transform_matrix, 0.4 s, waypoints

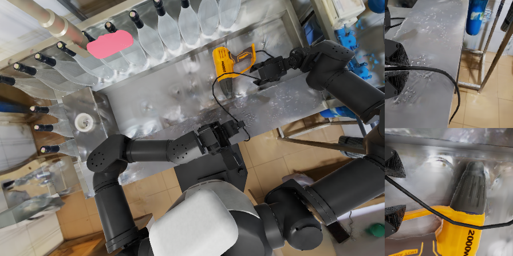R 455 -388 58, 17 39 -91, 98 4 20, 41. L 257 -238 148, -1 -58 -81, -16 80 -57, 5. Camera 287 -98 921, 4 8 -100, -33 -94 -9
right matrix: -0.109 0.979 0.170 0.455 0.921 0.035 0.388 -0.388 0.374 0.199 -0.906 0.058; gripper: 0.041
left matrix: -0.987 -0.160 -0.009 0.257 -0.125 0.804 -0.582 -0.238 0.101 -0.573 -0.813 0.148; gripper: 0.005

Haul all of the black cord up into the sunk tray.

right matrix: -0.111 0.978 0.174 0.456 0.921 0.035 0.389 -0.396 0.374 0.204 -0.905 0.094; gripper: 0.042
left matrix: -0.987 0.114 0.111 0.291 0.028 0.810 -0.586 -0.232 -0.156 -0.576 -0.803 0.204; gripper: 0.000
